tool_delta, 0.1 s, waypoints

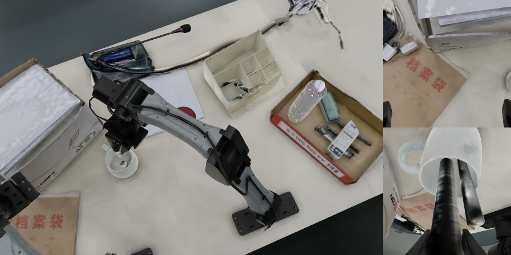R -200 898 244, -36 87 -34, 84 15 -52, 27. L -416 775 90, -27 90 33, 76 -1 65, 95. Camera 1082, 0 95 32, 100 0 0

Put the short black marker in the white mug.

R510507519501500499496 L500500500499500500501
